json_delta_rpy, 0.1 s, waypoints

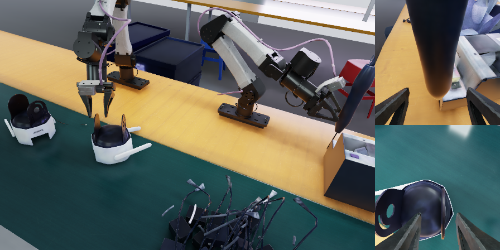R 402 -78 140, 48 31 -82, 54 -84 -1, 40. L 49 568 166, 16 92 -37, 99 -15 4, 67. Camera 881 421 580, -75 -32 -58, -44 90 7

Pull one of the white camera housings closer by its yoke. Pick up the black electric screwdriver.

{"right": {"position": {"x": 4.5, "y": -0.9, "z": -19.9}, "rotation": {"roll": -0.8, "pitch": 0.9, "yaw": -0.8}}, "left": {"position": {"x": 3.3, "y": 15.1, "z": 7.5}, "rotation": {"roll": 1.8, "pitch": -0.8, "yaw": 0.0}, "grip": 0.73}}
